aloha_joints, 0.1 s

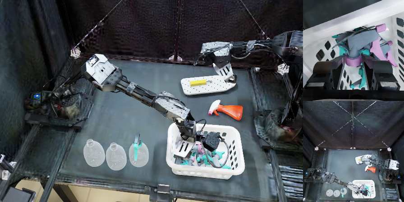R joints -20 8 15 -23 102 147, 165 -255 162, 18 -65 -74, 96 28 -1, 44. L joints -19 42 -33 0 68 -3, -195 -76 78, -7 -19 -98, 95 -31 -1, 26. Camera -669 -1 900, 66 9 -75, 13 -99 0
[-0.329, 0.741, -0.569, -0.006, 1.195, -0.046, 0.43, -0.350, 0.139, 0.268, -0.404, 1.772, 2.564, 0.71]

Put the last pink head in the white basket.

[-0.339, 0.749, -0.580, -0.005, 1.188, -0.044, 0.00, -0.350, 0.139, 0.268, -0.404, 1.772, 2.564, 0.71]
